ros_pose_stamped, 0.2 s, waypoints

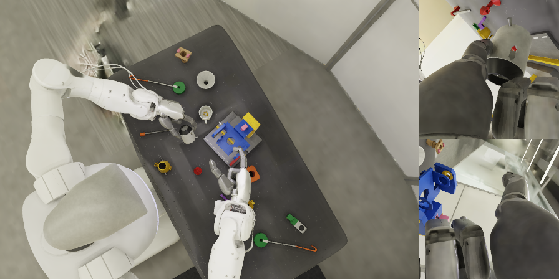R 465 -28 352, -15 93 -33, -93 -2 37, 83, tips -59 -51 198, -58 -147 197, -23 -77 97, -4 -81 91, 15 -88 82. L 404 162 111, -1 -75 -67, 100 4 -6, 53, tips -49 68 200, -49 133 199, -21 75 100, -1 76 94, 18 83 84. Camera 385 -87 1322, 8 14 -99, 87 -50 0
right_pose: {position: {x: 0.4651, y: -0.0276, z: 0.3525}, orientation: {x: -0.502, y: 0.644, z: 0.506, w: 0.277}}
right_gripper: {position: 0.0827}
right_thumb: {thumb_x: -0.0588, thumb_y: -0.0505, thumb_z: 0.1984}
right_index: {index_x: -0.0581, index_y: -0.1468, index_z: 0.1968}
right_middle: {middle_x: -0.0231, middle_y: -0.0774, middle_z: 0.0967}
right_ring: {ring_x: -0.0036, ring_y: -0.0805, ring_z: 0.0908}
right_little: {little_x: 0.0155, little_y: -0.0877, little_z: 0.0820}
left_pose: {position: {x: 0.4039, y: 0.1619, z: 0.1113}, orientation: {x: 0.624, y: 0.666, z: -0.302, w: 0.274}}
left_gripper: {position: 0.0527}
left_thumb: {thumb_x: -0.0488, thumb_y: 0.0680, thumb_z: 0.1997}
left_index: {index_x: -0.0486, index_y: 0.1329, index_z: 0.1993}
left_middle: {middle_x: -0.0206, middle_y: 0.0754, middle_z: 0.1005}
left_ring: {ring_x: -0.0010, ring_y: 0.0761, ring_z: 0.0942}
left_little: {little_x: 0.0182, little_y: 0.0828, little_z: 0.0845}

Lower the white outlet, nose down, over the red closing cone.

right_pose: {position: {x: 0.4177, y: 0.0096, z: 0.3122}, orientation: {x: -0.293, y: 0.615, z: 0.663, w: 0.310}}
right_gripper: {position: 0.0786}
right_thumb: {thumb_x: -0.0582, thumb_y: -0.0522, thumb_z: 0.1986}
right_index: {index_x: -0.0579, index_y: -0.1463, index_z: 0.1969}
left_pose: {position: {x: 0.3964, y: 0.1464, z: 0.1461}, orientation: {x: 0.438, y: 0.663, z: -0.445, w: 0.412}}
left_gripper: {position: 0.0097}
left_index: {index_x: -0.0485, index_y: 0.1326, index_z: 0.1993}
